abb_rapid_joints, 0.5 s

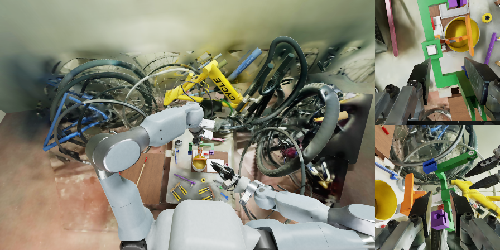R joints -96 -17 11 137 -14 5 36, 326 -81 245, 57 80 -17, 37 -7 93, 22. L joints 101 81 -67 -93 -83 24 54, 434 -5 280, -3 -15 -99, -98 18 1, 38. Camera 79 34 1187, 46 3 -89, 5 -100 -1
T_ROB_R: MoveAbsJ [-95.7,-16.9,10.7,136.8,-13.9,4.7,36.5], vmax, fine, tool0;
T_ROB_R: g_MoveTo 22.5;
T_ROB_L: MoveAbsJ [100.8,81.4,-67.0,-93.4,-83.1,24.1,54.1], vmax, fine, tool0;
T_ROB_L: g_MoveTo 38.5;

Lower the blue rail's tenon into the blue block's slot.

T_ROB_R: g_MoveTo 24.0;
T_ROB_L: MoveAbsJ [102.9,82.1,-73.3,-94.8,-66.2,17.0,63.6], vmax, fine, tool0;
T_ROB_L: g_MoveTo 38.4;
